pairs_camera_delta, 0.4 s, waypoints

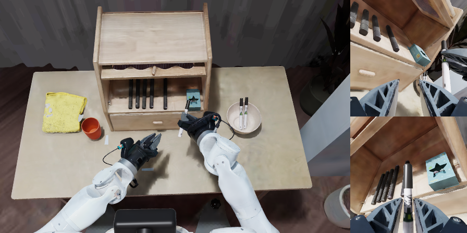R 36 -2 1148, -43 -52 74, 78 19 59, 14. L -65 73 1163, 57 -61 55, 69 -1 -72, 27. Camera 1272, 2 -45 -89

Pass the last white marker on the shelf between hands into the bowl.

R: position x=+149 y=+6 z=+48 rotation rx=+7.9 ry=+24.7 rz=-6.6 grip=-14 | L: position x=-25 y=-1 z=+93 rotation rx=-13.7 ry=+19.8 rz=-14.6 grip=+1
